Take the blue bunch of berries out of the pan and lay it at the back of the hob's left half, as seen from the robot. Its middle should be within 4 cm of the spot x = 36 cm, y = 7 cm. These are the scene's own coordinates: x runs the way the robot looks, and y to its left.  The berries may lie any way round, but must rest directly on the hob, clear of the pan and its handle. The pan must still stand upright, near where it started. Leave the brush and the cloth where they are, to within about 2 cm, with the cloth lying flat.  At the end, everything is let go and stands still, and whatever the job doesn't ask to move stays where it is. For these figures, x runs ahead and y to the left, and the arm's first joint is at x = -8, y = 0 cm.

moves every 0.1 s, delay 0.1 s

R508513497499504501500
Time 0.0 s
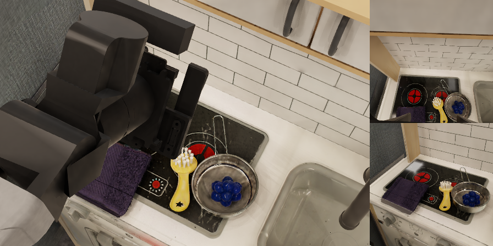C563 R492649332535566567590499455074

R515526494498508502500
R514527494498508502500
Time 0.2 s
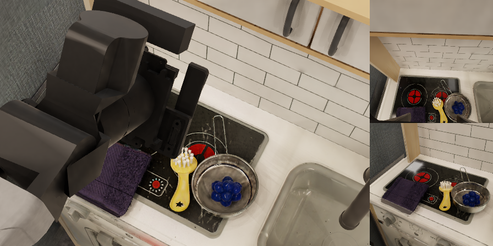C563 R493650332536564568589499454074

R517538491496511504491
R519542491496513504491
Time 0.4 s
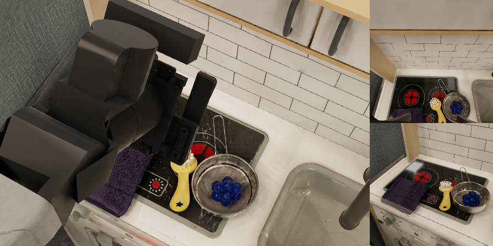C563 R495654331537566566588499452068

R524549490496516504500
R520544491496513504500
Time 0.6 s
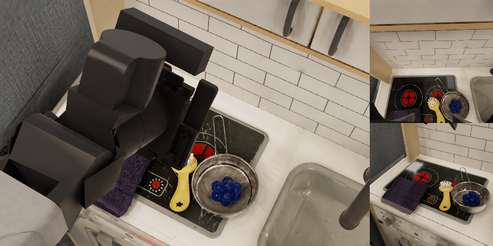C563 R497658330540566563584500446066

R521545492495514504493
R522546492496514504493
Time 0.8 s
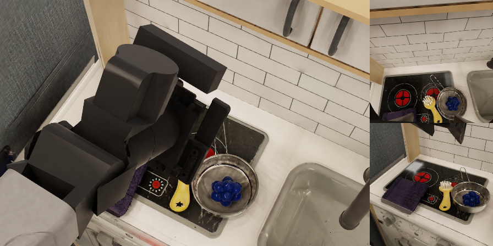C563 R500663329542568560582500442061

R525553490495516504500
R520548489495514504500
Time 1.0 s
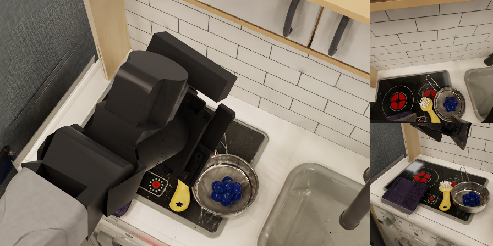C563 R504670328546569556577501436057

R519548490495514504500
R518544491496514504500
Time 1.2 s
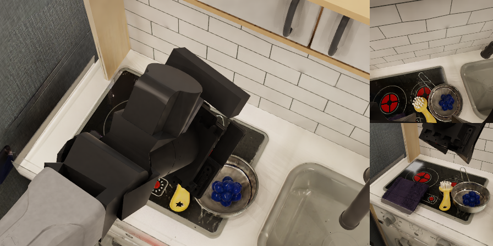C563 R506674328547570553574501433057

R518545491496514504500
R515544489496513504500
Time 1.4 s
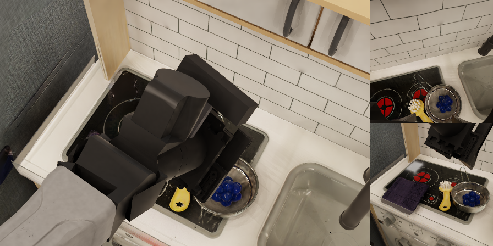C563 R509678328549571550571501429057

R511536490496510503500
R509532490497509503500
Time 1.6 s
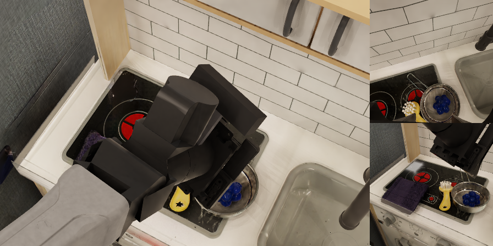C563 R510682327551572548568501426057

R508529491497508503500
R506530490496508503500
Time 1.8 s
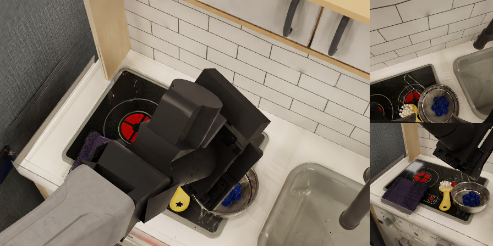C563 R512683327552571547566502425057

R504531489495508504500
R503530488495507504500
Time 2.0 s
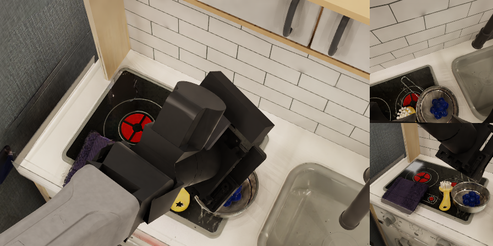C563 R513685327553571546564502423057

R503530488495507504500
R503530487495507504500
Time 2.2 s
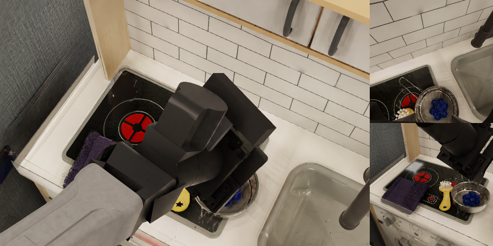C563 R513687327554572545563502422057

R502529488495506504500
R501526488495505504500
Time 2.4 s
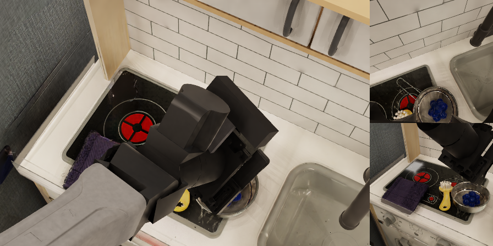C563 R514688327554572544562502421057

R500523488495505503500
R499522488495504503500
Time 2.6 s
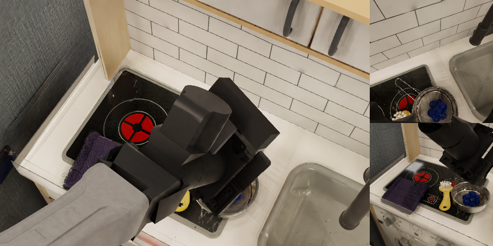C563 R514688327554572544561502421057

R498522488495504503500
R497522488495504504500
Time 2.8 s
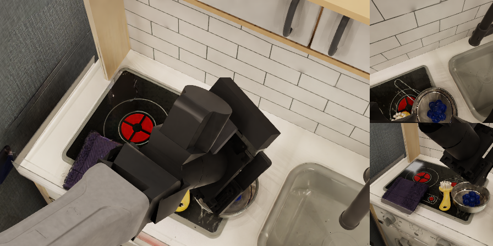C563 R515688327555571544561502421057

R497522487495503504500
R497519489495503504500
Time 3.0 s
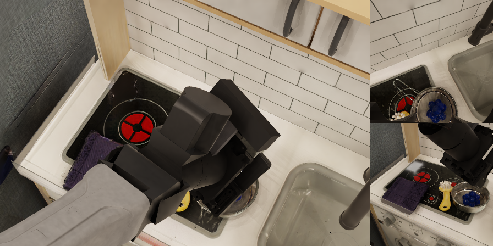C563 R514691326554573542560501420057

R498512492497502502500
R500504497
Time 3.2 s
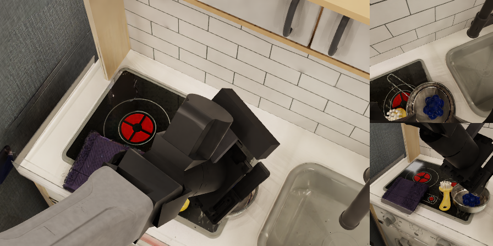C563 R514693324553575539559500419057

hold
hold
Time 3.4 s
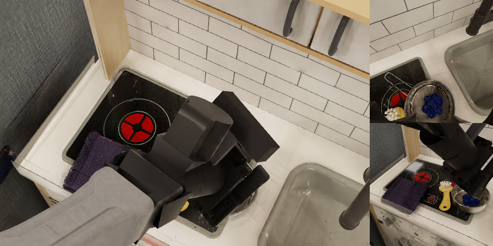C563 R514694324553575539559500419057

hold
R503506503
R506512506
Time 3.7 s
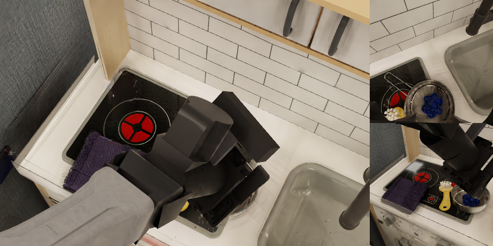C563 R514694324554575539558500419057

R506512506
R506513506
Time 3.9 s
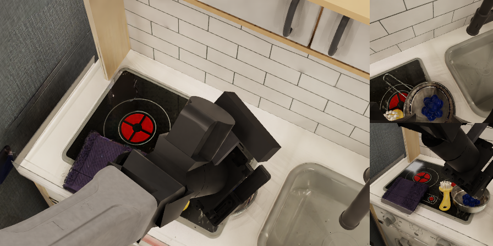C563 R515697325553576538558500419057

R506510506
R506509507
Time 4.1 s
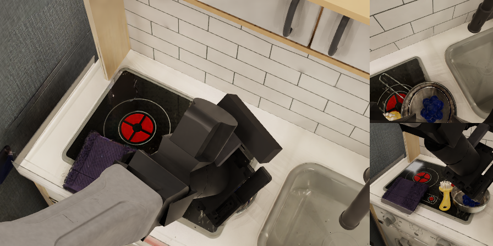C563 R515698325553576538558500419057

R505509506
R504506505
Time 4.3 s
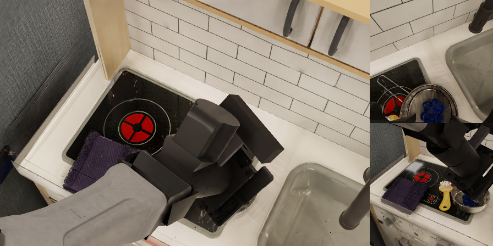C563 R516700326553576538558500419057

R504506505
R504507506
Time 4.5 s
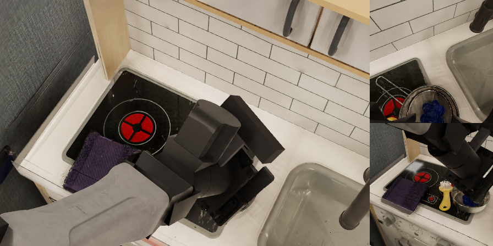C563 R516701326554575538558500419057

R503508506
R502506505
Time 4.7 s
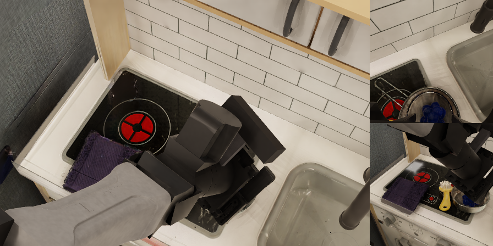C563 R517702327553575538558500419057

R501503503
R501501503
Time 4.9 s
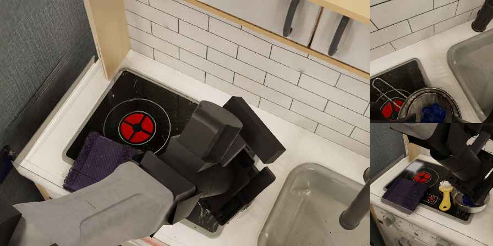C563 R517703327554575538558500419057

R501501503
R500501502
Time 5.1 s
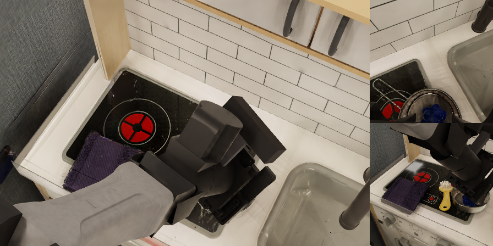C563 R517703328554575538558500419057

hold
hold
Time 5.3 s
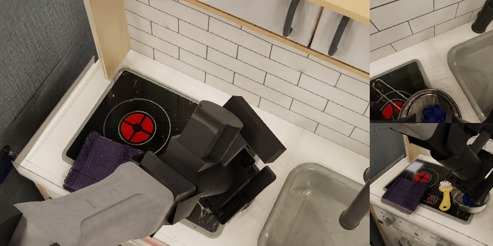C563 R517703328554575538558500419057

hold
hold
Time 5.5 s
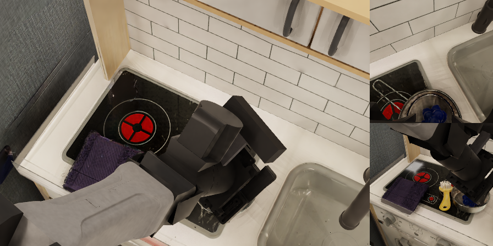C563 R518703328554575539558500419057

hold
hold
R499500500499499500460
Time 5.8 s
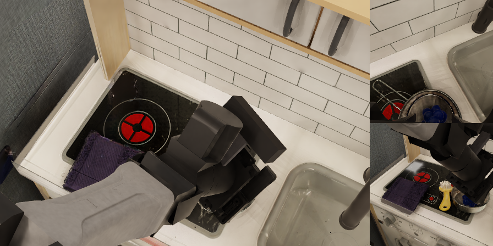C563 R518703328554575539558500419051

R499500501499499500460
R499500501499499500460
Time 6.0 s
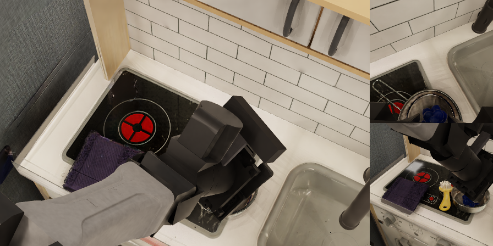C563 R518702328555574539558501419028

R497502498498499501472
R498502498498500501474
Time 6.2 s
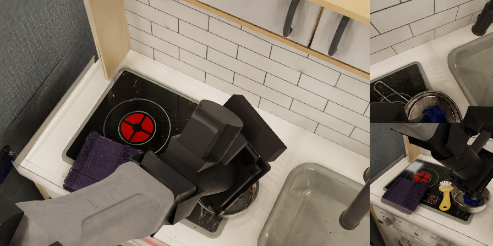C563 R518702328555574539558501419026

R498502498498500501475
R498502498498500501475
R495491493
R492481489
R487469484
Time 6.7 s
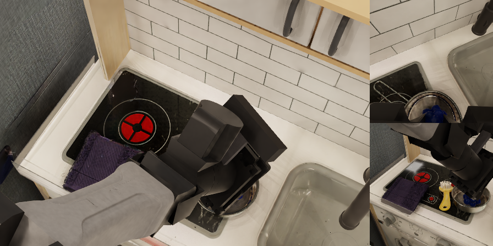C563 R517702328554575539558500419026

R485457482
R485455493
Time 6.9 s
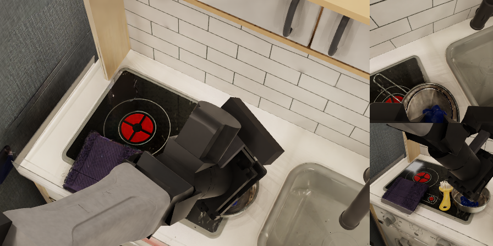C563 R515699324552577536558499419026

R484460502502500497490
R479470518502497498490
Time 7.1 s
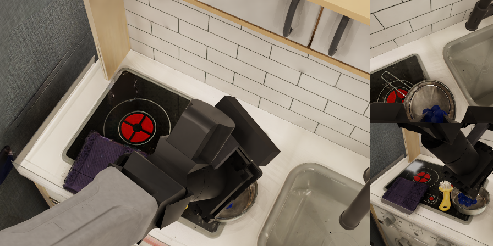C563 R512694323552577536559498419026

R474475529503495498490
R483477525504497498490
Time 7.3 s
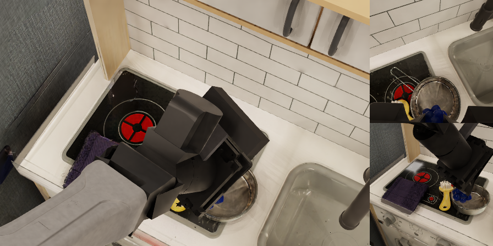C563 R507693326550578537563497422026

R485479529505496498490
R485484532505494498490
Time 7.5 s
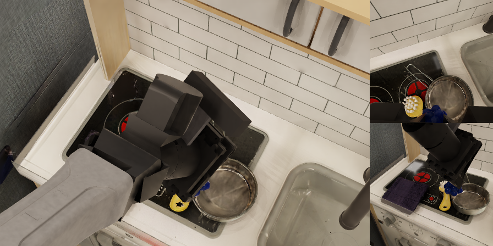C563 R504692329549578540565497424026

R486487532505494498490
R482492538504491499490
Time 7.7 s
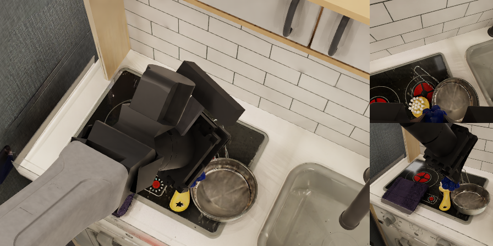C563 R501691334547577542569497428026

R482493541504490499490
R485491539505491499490
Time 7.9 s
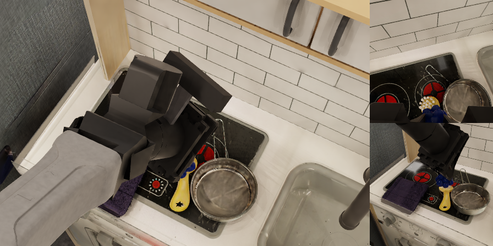C563 R498692338545578543573497431026

R485491540506490498490
R487491538506490498490
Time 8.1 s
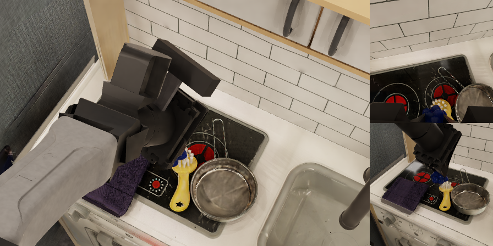C563 R495693341542579545576496435026

R488491539507490499490
R489489538508490499490
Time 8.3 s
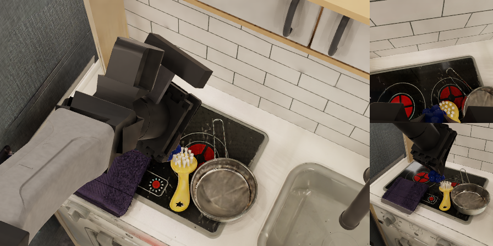C563 R493695344540580545579496438026

R491487535509491498490
R493486533509492498490
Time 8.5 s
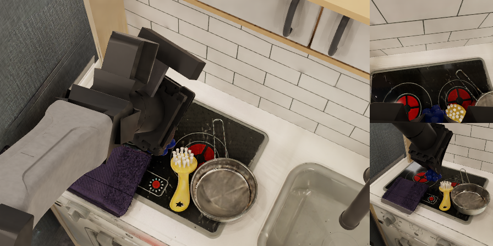C563 R491696347538580546581496441026

R494485532509493498490
R496485531509494498490
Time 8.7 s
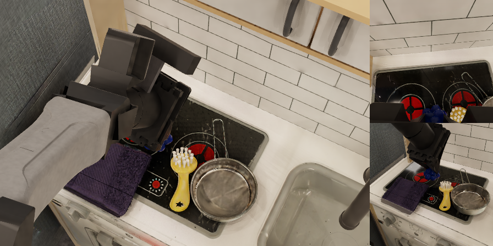C563 R490696348537580547582496443026

R496485530509494498490
R496485529509494498490
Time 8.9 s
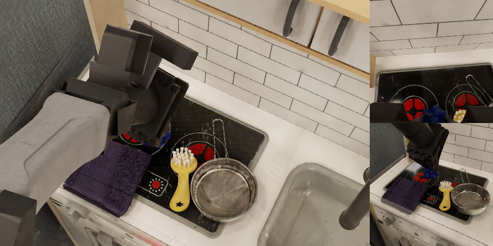C563 R489696350536580548583496444026

R495486529509494498490
R496485527509495498490
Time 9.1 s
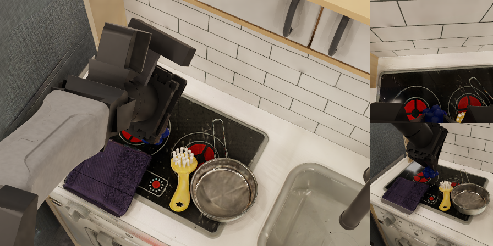C563 R489697351535580549584496446026

R497485525509496499490
R499484523509497499490
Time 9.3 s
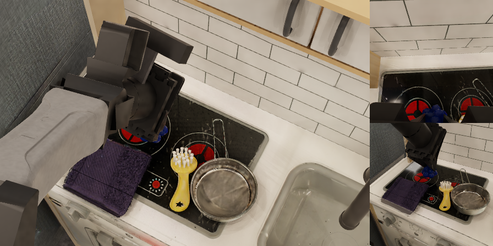C563 R488697352535580549585496447026

R500483522509497498490
R500484521509497498490
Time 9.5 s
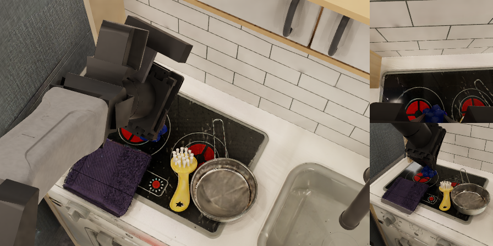C563 R488697352534580549585496447025

R500484521508497498490
R500485518508498499490
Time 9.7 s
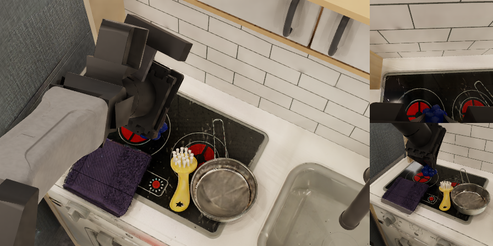C563 R488696354534578552585497448025

R500489513506499499490
R499496505
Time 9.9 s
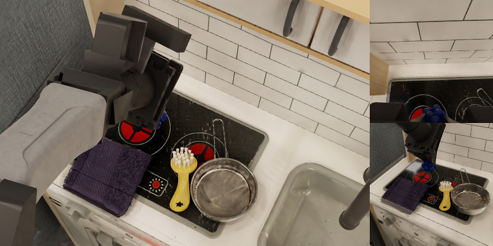C563 R488693357534576556586499449025

hold
R499501498
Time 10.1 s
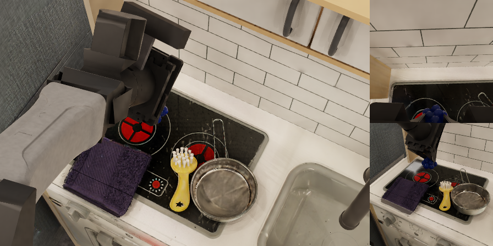C563 R488693358534575556586499449025

R500501497
R500501497
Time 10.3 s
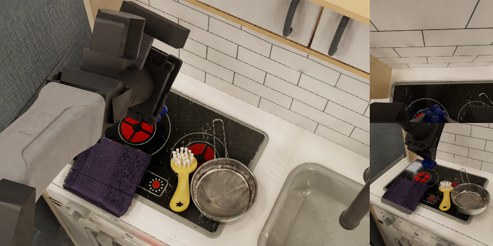C563 R488693358534575557586499449025

R500501497
R500501497
R500501497
R500501497
R500501497
R500501498
R500508501
R501514503500499500490
R501515504
R502519505
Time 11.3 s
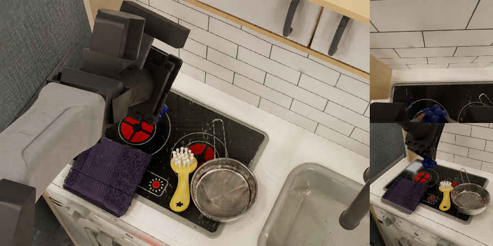C563 R488693359535574557586499449025

R502521505
R502521505
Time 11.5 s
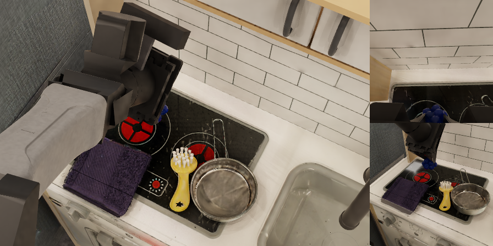C563 R488695360534574557586499449025

R502520504500500500490
R502516503
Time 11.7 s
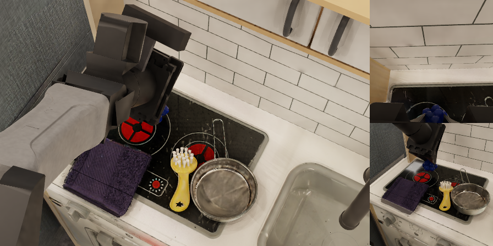C563 R488697360534574557586499449025

R502515503
R503515504
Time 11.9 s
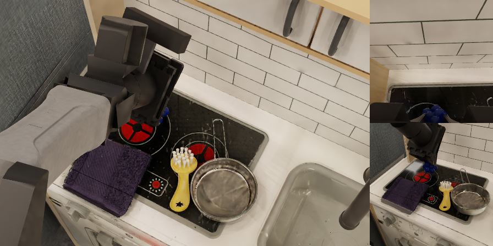C563 R489698360534574558586500449025

R503517504
R502516502
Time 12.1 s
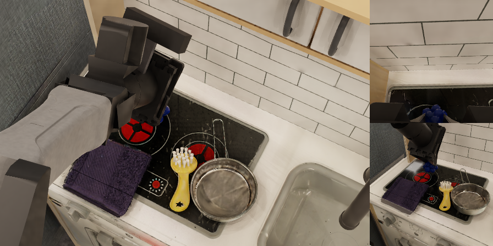C563 R489699361535574558586500449025

R501513501
R501510500
